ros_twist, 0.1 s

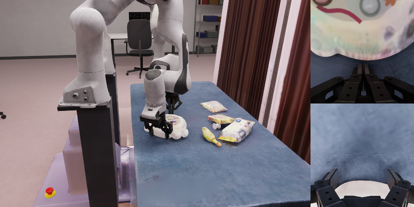R 292 -281 22, 10 16 -98, -85 53 0, 70. L 389 -43 28, -7 -16 -98, -93 36 1, 1. Camera 167 -1289 603, 10 92 -38, 99 -11 0

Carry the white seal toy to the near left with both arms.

right_twist: {linear: {x: 0.002, y: -0.001, z: 0.004}, angular: {x: 0.00, y: 0.00, z: 0.00}}
right_gripper: {position: 0.070}
left_twist: {linear: {x: -0.001, y: -0.002, z: 0.005}, angular: {x: 0.00, y: 0.00, z: 0.00}}
left_gripper: {position: 0.000}
